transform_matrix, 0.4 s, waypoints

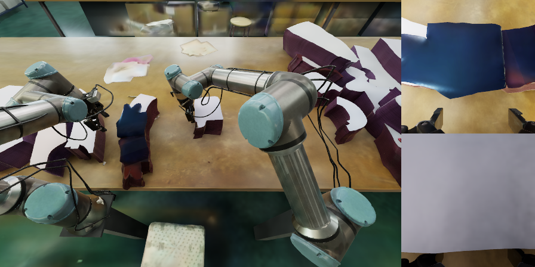R 519 48 47, 1 -26 -97, -100 -3 0, 86. L 375 459 152, 5 -25 -97, -98 -21 0, 87. Camera -123 -1 763, 59 1 -81, 1 -100 0
right matrix: 0.033 -0.999 0.006 0.519 -0.965 -0.034 -0.261 0.048 0.261 0.003 -0.965 0.047; gripper: 0.086
left matrix: 0.202 -0.978 0.053 0.375 -0.945 -0.209 -0.252 0.459 0.258 0.001 -0.966 0.152; gripper: 0.087

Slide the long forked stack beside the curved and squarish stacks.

right matrix: -0.163 -0.986 -0.048 0.484 -0.951 0.169 -0.258 -0.104 0.262 0.004 -0.965 0.048
left gripper: 0.088
